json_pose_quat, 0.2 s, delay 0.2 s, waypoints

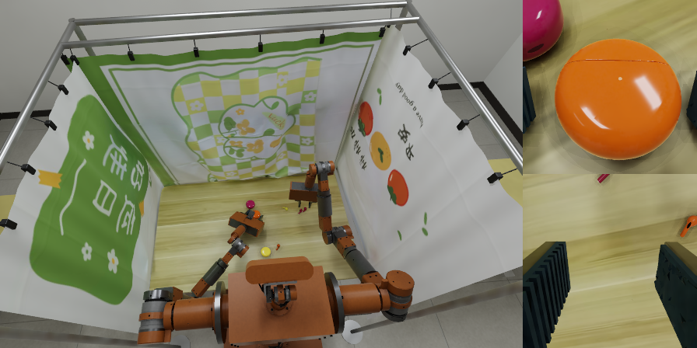R 470 -194 184, -3 0 -100, -19 -98 0, 41. L 512 49 17, 67 -37 -65, -48 -88 0, 69. Camera -118 41 1395, 54 -3 -84, -8 -100 -2
{"right": {"position": [0.470, -0.194, 0.184], "rotation": [0.000, -0.995, 0.093, 0.017], "gripper": 0.041}, "left": {"position": [0.512, 0.049, 0.017], "rotation": [0.106, 0.880, -0.226, 0.405], "gripper": 0.069}}

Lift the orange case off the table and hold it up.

{"right": {"rotation": [0.004, -0.996, 0.089, 0.015], "gripper": 0.039}, "left": {"position": [0.513, 0.047, 0.019], "rotation": [0.107, 0.881, -0.217, 0.406], "gripper": 0.028}}
